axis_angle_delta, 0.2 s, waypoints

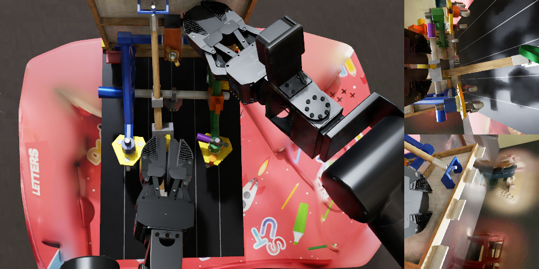R 570 -40 236, 74 56 -37, 60 -80 -1, 0. L 382 6 150, 86 -4 -51, 12 99 11, 6. Camera 301 7 858, 14 -8 -99, -1 -100 8

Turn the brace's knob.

right position: 0.0 0.0 0.0; rotation: -0.46 0.75 0.47 0.1
left position: -0.1 0.2 -0.3; rotation: 0.62 0.00 -0.78 9.6; gripper: 0.0
